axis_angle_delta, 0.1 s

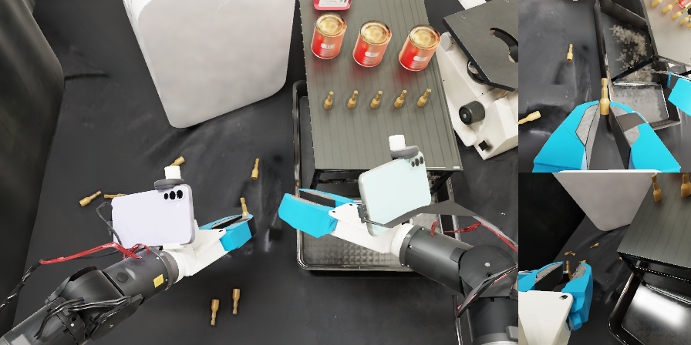R 298 -86 199, 53 66 -53, 40 -75 -53, 26. L 278 -7 147, 53 -53 -66, -12 -82 56, 11. Camera 47 -20 886, 40 -1 -92, 1 -100 2

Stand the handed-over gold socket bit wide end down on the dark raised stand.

right position: -1.1 1.1 -0.1; rotation: 0.84 0.35 0.42 4.5; gripper: 2.7
left position: 0.3 -0.2 1.0; rotation: 0.49 -0.61 -0.63 18.5; gripper: 0.0
